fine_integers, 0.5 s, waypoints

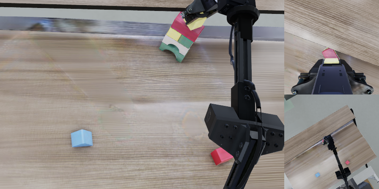R 466 -74 155, 24 9 -97, 36 -93 0, 29. Camera 10 249 779, 40 -26 -88, -13 -96 23
46591,-7443,15460,-30194,-5570,-3881,2856

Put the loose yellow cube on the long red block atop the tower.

46684,-7513,14130,-30199,-5576,-3967,1732
